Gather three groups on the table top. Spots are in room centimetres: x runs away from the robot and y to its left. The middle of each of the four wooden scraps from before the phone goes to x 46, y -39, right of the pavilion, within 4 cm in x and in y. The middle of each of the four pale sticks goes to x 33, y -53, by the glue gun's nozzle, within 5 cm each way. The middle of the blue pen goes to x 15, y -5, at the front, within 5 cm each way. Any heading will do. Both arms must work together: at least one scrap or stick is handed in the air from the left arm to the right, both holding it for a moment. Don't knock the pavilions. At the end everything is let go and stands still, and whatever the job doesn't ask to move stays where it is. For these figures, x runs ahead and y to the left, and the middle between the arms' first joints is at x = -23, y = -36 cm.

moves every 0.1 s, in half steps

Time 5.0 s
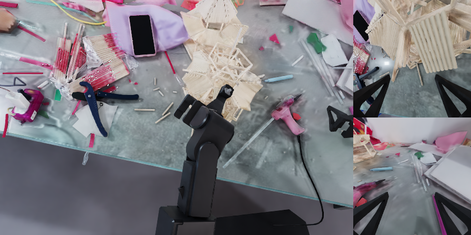C564 R640659341490537592599502510099e663654223 L524656329490581557584538460099e502644231

R496492516 L498496487
R495488528 L500488475
R482474558494486497500 L497480443
R470474577489472494500 L491470424503500497500
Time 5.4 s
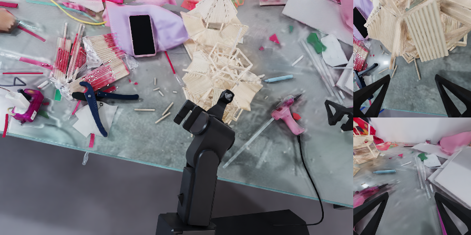C564 R637656345485539591599503515099e663654228 L524656324491582556584537460099e502644228

R474482575489462489460 L487476425508492480460
R475498560486456486460 L485486438511484466460e484492414
R476518541483454483467 L487506465511480463460e498498431
R479520538484456482487 L487518487512480465473
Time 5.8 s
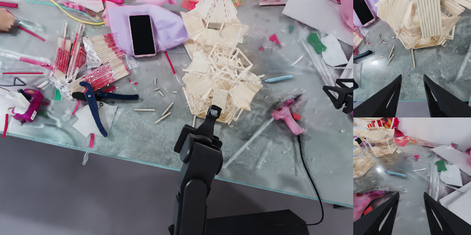C564 R629652358457549576586496551052e677647251 L521654313504578563594518472043e501644211

R479518538486456480500 L497536511512480465488
R478518540486454480500 L500564520508480469500
R482520541487456479500 L507576521500486477500
R485522541488458477500 L503570520496492487500
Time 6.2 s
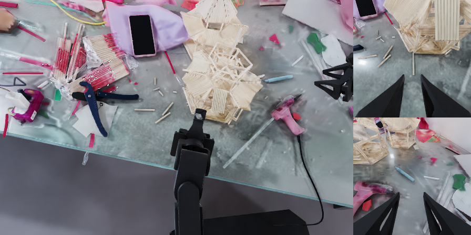C564 R621653364440560554561489579051e684636270 L521662317510571570598503482035e507647208

R483522540488458477500 L504548518496496493500
R482522541490456476500 L507536515496498496500
R479522544494458477500 L513514515
R481528545496460476500 L513504510
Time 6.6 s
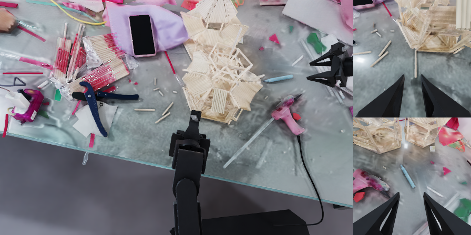C564 R616653370436569533531483594051e683622289 L520668319510572569599501484035e508647209

R469542534494464480500 L511500506
R455550529496470482500 L511500506
R459558513494482486500 L511500506
R468558507493492490500 L511500506
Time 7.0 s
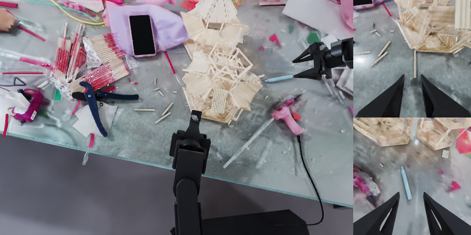C564 R607661376437575518505481598051e672607305 L520668319511572569599501484035e508647209

R483550503496498493500 L509500506
R490542499494502494500 L504500504
R497520503
R500510503
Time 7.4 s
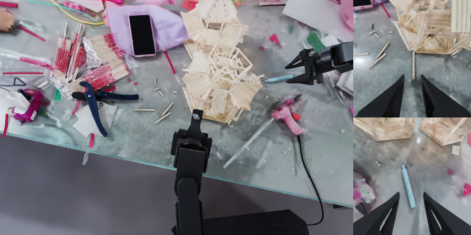C564 R605667375438577515504484599051e667605307 L521668319511572569599500484035e509648210

R499502504
R499502504
R499502504
R499502504
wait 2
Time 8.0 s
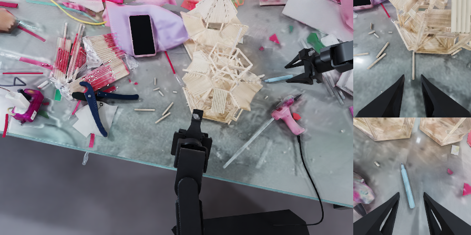C564 R605667375438577516504484599051e667605307 L521668320511572569599500484035e509648210

hold
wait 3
R497504497 L501504501
R494508494 L504510504500502500500
R489512492 L506514506
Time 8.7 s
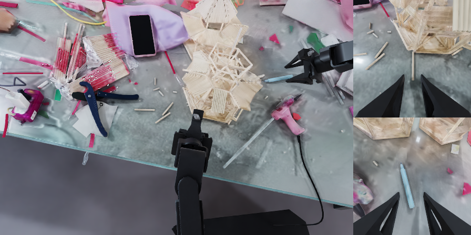C564 R605667376439577517505483598051e666605307 L522669320511572569599500483035e509648210

R484514490 L503514508
R487514490 L501510507
R493516490 L501508504
R500520492 L501508501
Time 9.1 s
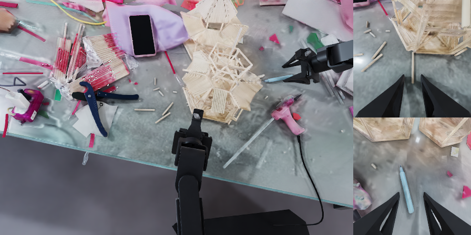C564 R603668376439577517504482598051e665605307 L522671321511572569599500483035e509648211

R500524492 L500510500
R501522490 L501512499
R501518490 L500516497
R501518490 L500518497
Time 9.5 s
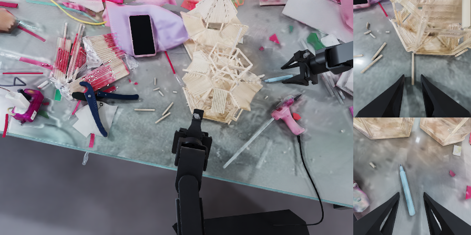C564 R603669376439577517505482598051e664605308 L522671322512571570599501483035e509648211

R501520487 L501522496
R501520487 L500522494
R501518487 L500522494
R501516487 L500522494
R501516487 L500522494
R500516489 L501522493
R500516489 L500522494
R503516489 L500522494
R501516487 L500522494
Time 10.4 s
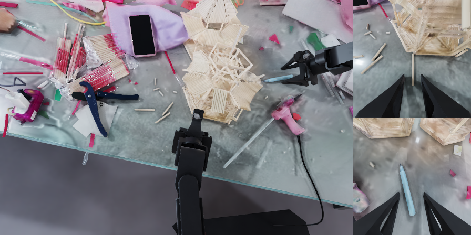C564 R603670376439577517505482598051e664606307 L522671322512570570599501483035e509648211

R503516489499500499460 L501522493494500500465
R500514489497500500460 L499522493494500500465
R501512496500502500464 L491520492494496500481
R503508497501502501484 L489518492494496500500
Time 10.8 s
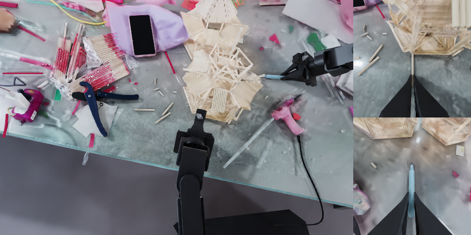C564 R602671375438577517504482598011e665607307 L524671322513570570598501481003e509648211

R508506494499502499491 L491518492494496500500
R506504494499502501491 L491518492494496500500
R506504494499500501491 L491518492494498500498
R506490494e511504494 L488506475494498500498
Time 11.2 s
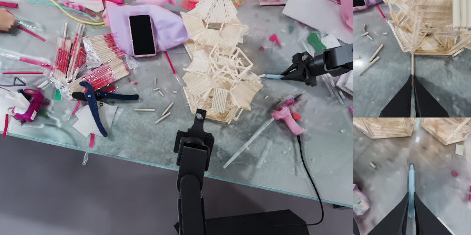C564 R602671375439578517505482598011e665607306 L524671322513570570598501481003e510648211

R506476497 L485496461494498500498
R513456501 L483472446
R518436510 L485454438
R519436515507500504491 L484446456
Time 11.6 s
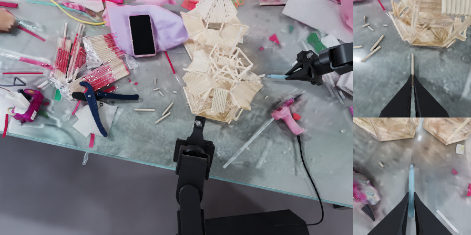C564 R605666373440579515504485599011e668608305 L523668314513573567598498482003e510648205

R514450514507500504491 L484446476506500506498
R504464510504500504491 L489466486
R502472510504500504491 L490482490
R502478510 L489492489
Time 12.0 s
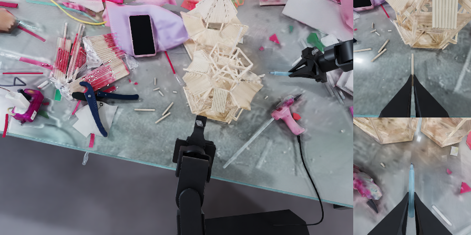C564 R606664373440578515504484599011e670608305 L523664313512572568598500482003e509647204

R502478510 L489492489
R503480511 L489492489
R502480510 L490492490
R503482508 L493494493
R503488506 L497496497
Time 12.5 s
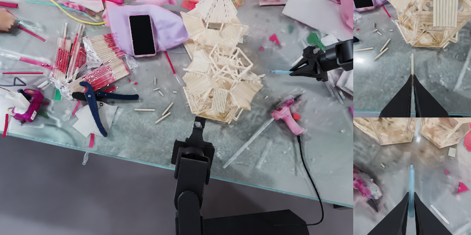C564 R606662374439578516505483598011e670608305 L521663312512572568598501482003e508646203

R500492503 L497496497
hold
hold
hold
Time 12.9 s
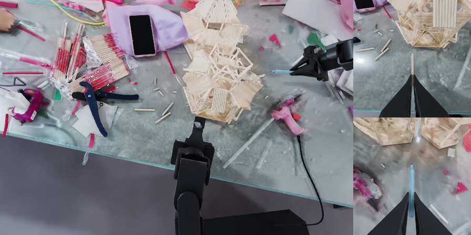C564 R606662374439578516505483598011e670608305 L521663311512572568598501482003e508646203

hold
R514488508 L499492493
R531480517 L497484486
R552456518 L487468479501504501498
R568442511501506496491 L479454473503510503498
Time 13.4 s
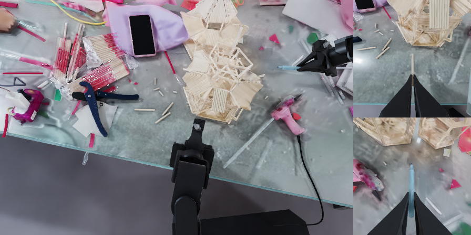C564 R610657375439578515503484599011e673605305 L521660309514572568598499481003e506645201

R531448469503506503491 L455450486503522508498
R488456432506504506491 L439456499504532513498
R449480386503498508491 L421472518503534517498
R442478370501498507491e528584418 L418488532502534513498
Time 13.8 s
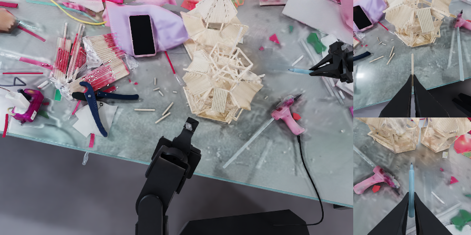C564 R611647361437575518511485598011e681619292 L512650307528571565588507454003e487632201

R445460376509500506491e529562425 L413494540503530511498
R452456375511498503491 L415496538502530510498
R435456372509496508491 L423502533500530508498
R429466369504498507491 L424500535501528507498
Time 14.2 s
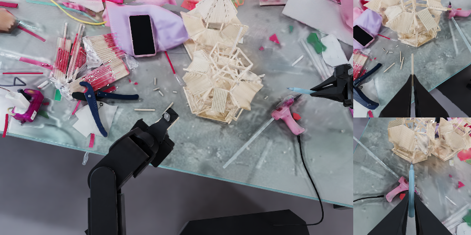C564 R602640338437574524515482597011e684630279 L500646312541570559571516432003e473619210

R411472379504500510491 L430500532500524506498
R389472388507498513491 L435502529500520506498
R373486406504500510491e426544481 L445502525500514503498
R366500419503500508491e418536489 L454502522499510501498
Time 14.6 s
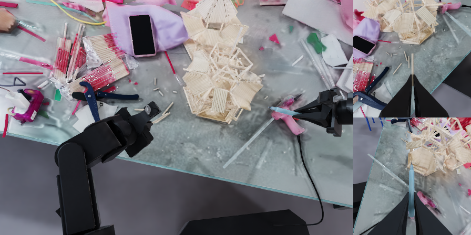C564 R583637321435570530521479595011e673640271 L491644316549570553557520420003e468612218

R366512433503500506491 L465504516500506503498
R358514442500502508491 L473500516500502500498
R357522441497500509491 L486504509e490480510
R361530450497502506491 L487502510e486476506
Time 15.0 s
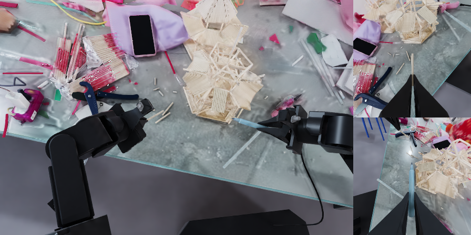C564 R557637312432564536527476593011e652646268 L488644318551569552555521419003e467610222

R365540455494504503491e398508487 L489506500
R362542452494502503491e401500492 L496504504
R368558472499494499491 L497504506
R371574488496488499491 L497502506
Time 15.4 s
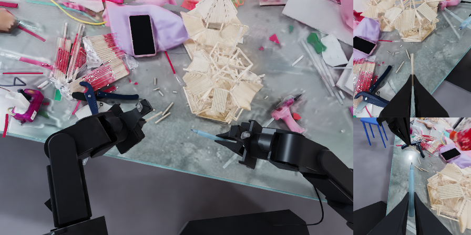C564 R530643305427559535528479594011e634646268 L487644318550570551554521419003e466608221

R403598522494484492491 L497502506e494488503
R427602546497478489491e470446585 L499504504e494490500
R459592550498482490491e485446584 L494504497
R482592541503486486491 L496498501
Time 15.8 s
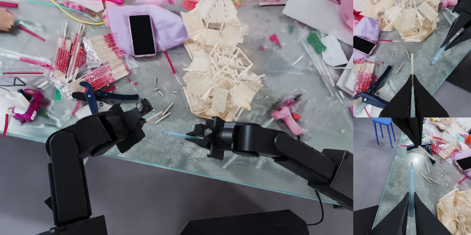C564 R516656312423558525514478597011e627638279 L487645318550570551555520419003e466607222

R503582520497496489491 L497496503
R510574504497500489491
R507546499e507492513 Le491482497
R510540498499500493491e509490517 Le490480496
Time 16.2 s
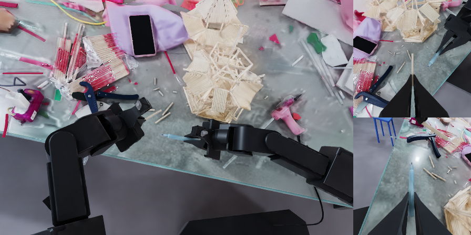C564 R516665313424561522512480597011e627637281 L486645318549570551555520419003e465606222

R511534500500498492491 L500502494
R504514510 L506498500
R500508506 L506500500
R500510503 L504500501
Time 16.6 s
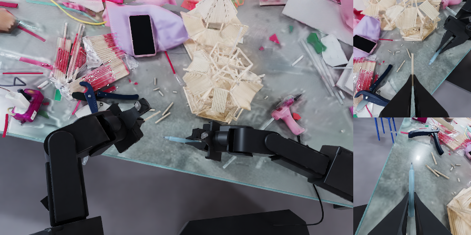C564 R517667313425562522512480597011e628636282 L486645318549570551555520419003e464605222

R500510503 L506500500
R500510503 L504502499
R499506501
hold
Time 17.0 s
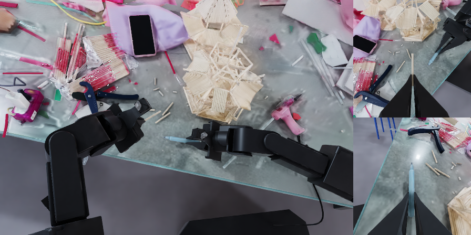C564 R517668313425563522512480597011e628636282 L486645318549570551555520419003e464605222

hold
hold
hold
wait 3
R499500499501500501517
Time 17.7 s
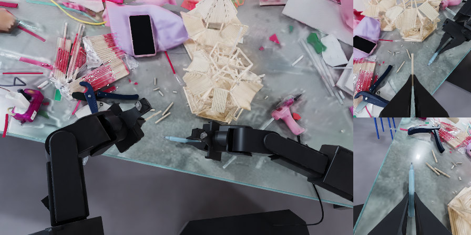C564 R517668314425563522512480597012e628636282 L487645318549570551555520419003e464605222

R499500499501500501517
R501502499500500500514
hold
hold
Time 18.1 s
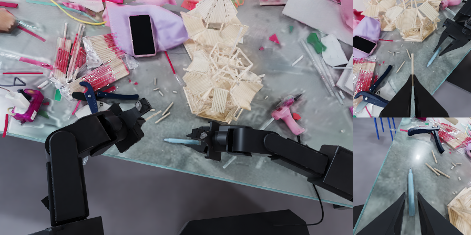C564 R517668313425563522512480597025e628636282 L487645318549570551555520419003e464605222

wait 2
R496482499
R491464497
R497426477500508503500 L514498500504504501498
R502392460501518507500 L531496500509508506498
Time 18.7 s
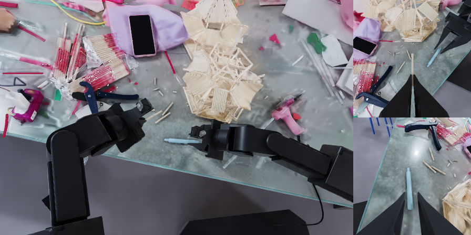C564 R519662313431567527517478596025e629637282 L488644318549570552553523419003e465606221

R523372442502514513510e527522479 L565496497514516508498
R547386432499510510510e538520484 L589494495521522510498
R585400468501490504506 L620486492528528508498
R605416496497474503500 L634482486531532508498e527548487
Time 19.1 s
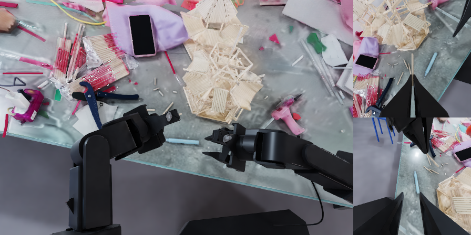C564 R530645301429567522516485598034e637638281 L502643317549568555538540417003e467611219

R619434536500474497500 L634472478534534508498e527542487
R612430551503472497500 L631470472533534507498
R589442537504476499500 L623470469531530503498
R575458532504482499500 L610468471530526501498
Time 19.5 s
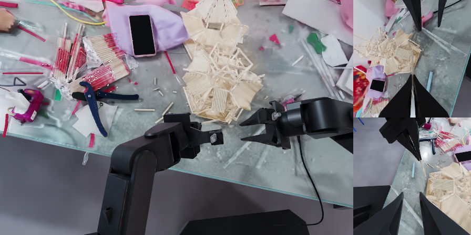C564 R550635308428569506496487599034e655630291 L525637313557559558517561422003e471617218

R554472516500484500500 L587474471523522500498
R538476518501492499500 L575478472518518498498
R520484511 L552490481511512500498
R507492507 L544494484507510496498
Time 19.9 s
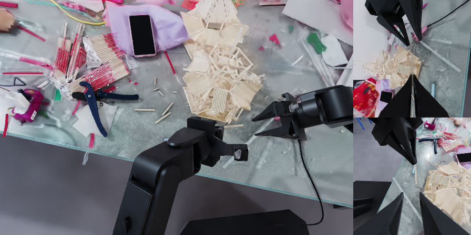C564 R555632309429570502490487599034e661626294 L536633309562553558507570429003e473620217

R504494504 L524498493504504499498
R506496503e510490507 L514502494
R506494503e510490507 L511506497
R509496503 L508508497
